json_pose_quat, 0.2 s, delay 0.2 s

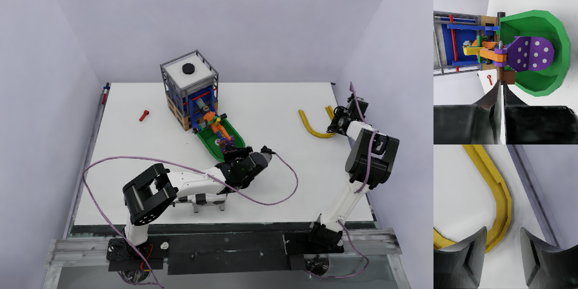R 472 -513 46, 64 -31 -70, -42 -91 1, 43. L 319 -19 152, 92 -7 -38, -39 -29 -88, 0. Camera -169 60 981, 52 -3 -86, -3 -100 2
{"right": {"position": [0.472, -0.513, 0.046], "rotation": [0.088, 0.901, -0.198, 0.376], "gripper": 0.043}, "left": {"position": [0.319, -0.019, 0.152], "rotation": [0.307, -0.657, 0.511, -0.462], "gripper": 0.000}}

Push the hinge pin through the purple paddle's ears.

{"right": {"gripper": 0.044}, "left": {"position": [0.331, -0.010, 0.126], "rotation": [0.309, -0.655, 0.519, -0.454]}}
